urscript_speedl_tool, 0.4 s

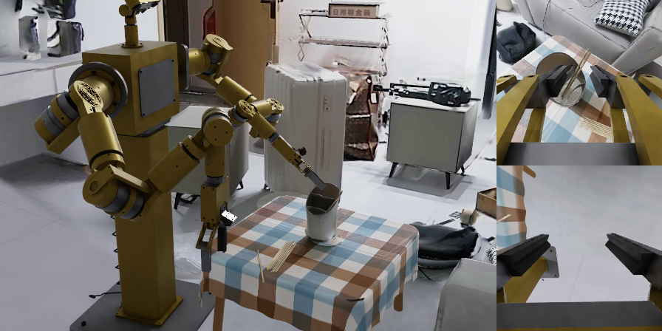R -86 724 1261, -3 100 1, -32 0 -95, 91. L 253 735 1823, 71 68 -17, -4 -20 -98, 41. Camera 943, 0 34 94, 100 0 0

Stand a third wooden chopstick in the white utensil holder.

speedl(in_tool([0.000, 0.000, 0.000, 0.00, 0.00, 0.00]), a=5) # right
rq_move(0) # right
speedl(in_tool([-0.154, 0.009, -0.004, 0.59, -0.52, -0.97]), a=5) # left
rq_move(134) # left
